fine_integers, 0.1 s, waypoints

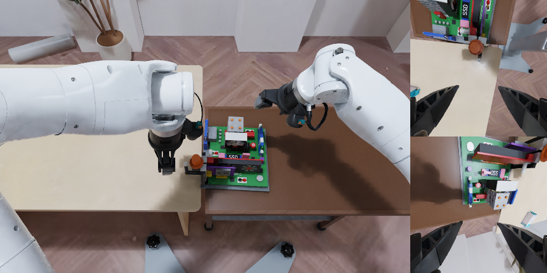R 566 -95 189, 30 30 -91, -5 95 29, 74. L 399 184 186, 1 11 -99, -99 -14 -2, 84. Camera 85 64 814, 51 3 -86, 5 -100 0
56555,-9545,18869,-55,27978,4327,7382,39912,18354,18621,-23062,19990,1013,8360

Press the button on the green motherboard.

56177,-11026,19519,-15,27787,4859,8440,39952,18382,18627,-23057,19965,962,8480
